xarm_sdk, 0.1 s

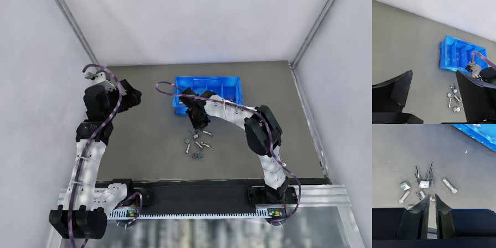R 303 -9 67, 22 8 -97, 38 -93 1, 10. L 332 267 300, 92 -14 -37, 2 -92 39, 84. Camera -149 21 952, 47 3 -88, -1 -100 -4
right.set_servo_cartesian([302.8, -8.6, 67.4, 179.6, -13.7, 22.2])
right.set_gripper_position(97)
left.set_servo_cartesian([332.4, 267.1, 300.4, 133.2, -57.2, 43.0])
left.set_gripper_position(849)

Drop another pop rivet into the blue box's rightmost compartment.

right.set_servo_cartesian([308.0, -6.5, 64.7, 179.7, -14.2, 22.2])
right.set_gripper_position(95)
left.set_servo_cartesian([332.4, 267.4, 300.5, 133.2, -57.3, 43.1])
left.set_gripper_position(850)
